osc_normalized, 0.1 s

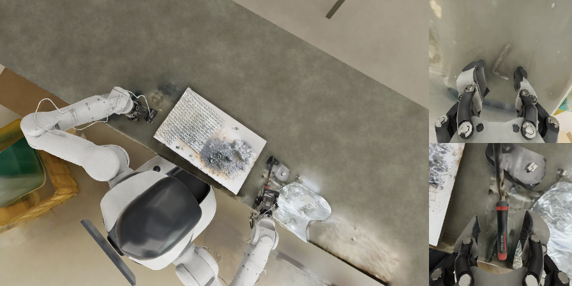R 391 -272 82, 59 40 -70, 56 -83 0, 64. L 156 434 12, 7 -16 -99, -92 -40 0, 40. Camera 280 8 1463, 5 5 -100, 77 -64 1

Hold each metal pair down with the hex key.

[0.000, 0.000, 0.000, 0.000, 0.000, 0.000, -0.06, 0.001, -0.001, -0.002, 0.000, 0.000, 0.000, 0.34]
